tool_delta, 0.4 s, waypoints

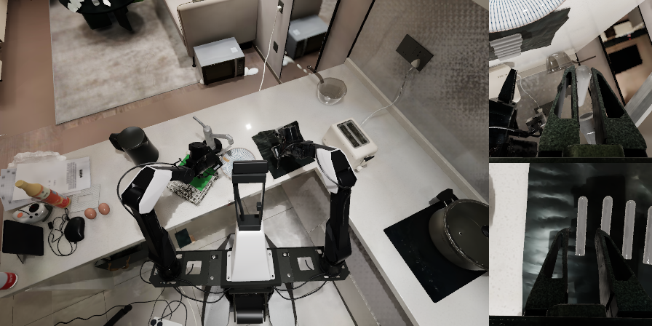R 167 951 572, -25 81 52, 90 0 43, 19. L -107 899 513, 45 58 68, -61 -36 71, 10. Camera 1042, 0 89 46, 100 0 0

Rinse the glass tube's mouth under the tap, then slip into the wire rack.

R490502513499499501503 L500500500500500500490
